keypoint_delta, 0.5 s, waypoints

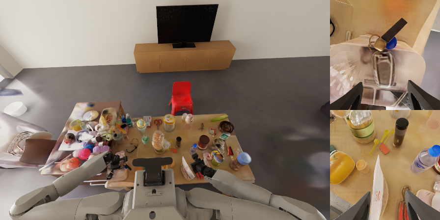R 204 1091 355, -35 71 62, 87 0 49, 46. L -423 1175 365, 7 100 6, 24 4 -97, 60. Camera 1395, -1 77 64, 100 2 0

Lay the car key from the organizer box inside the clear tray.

R498501499497500497504501502 L493505494495503500490499507
